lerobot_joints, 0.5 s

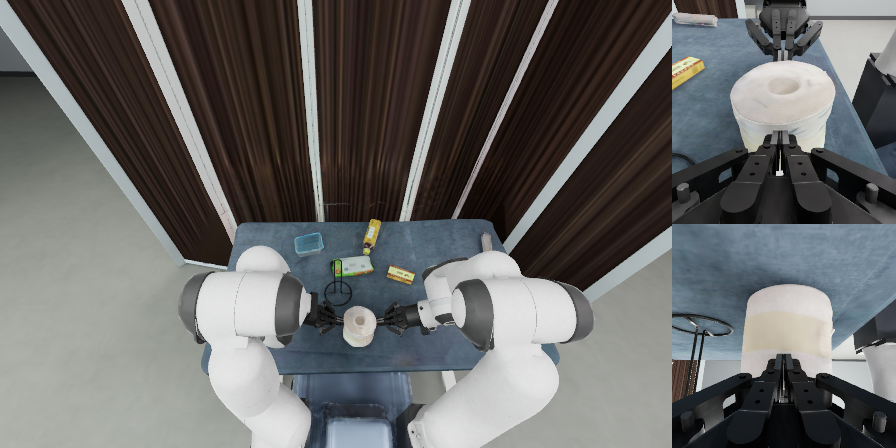R joints 27 5 -27 -161 81 116 -29, 308 -78 96, 0 87 -50, -100 -1 -1, 1. L joints -31 3 31 -163 -85 118 120, 303 73 97, 4 -87 -49, -100 -4 -1, 1. Camera -128 72 1120, 67 2 -75, 4 -100 0
{"right_j1.pos": 26.7, "right_j2.pos": 4.6, "right_j3.pos": -27.4, "right_j4.pos": -161.0, "right_j5.pos": 81.5, "right_j6.pos": 116.4, "right_j7.pos": -29.1, "right_grip.pos": 2, "left_j1.pos": -30.8, "left_j2.pos": 3.1, "left_j3.pos": 30.8, "left_j4.pos": -163.3, "left_j5.pos": -85.4, "left_j6.pos": 117.8, "left_j7.pos": 119.7, "left_grip.pos": 1}

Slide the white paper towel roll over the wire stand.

{"right_j1.pos": 26.3, "right_j2.pos": -20.3, "right_j3.pos": -23.7, "right_j4.pos": -162.9, "right_j5.pos": 67.2, "right_j6.pos": 121.3, "right_j7.pos": -2.6, "right_grip.pos": 0, "left_j1.pos": -26.3, "left_j2.pos": -23.4, "left_j3.pos": 28.1, "left_j4.pos": -165.5, "left_j5.pos": -65.1, "left_j6.pos": 123.0, "left_j7.pos": 91.9, "left_grip.pos": 0}
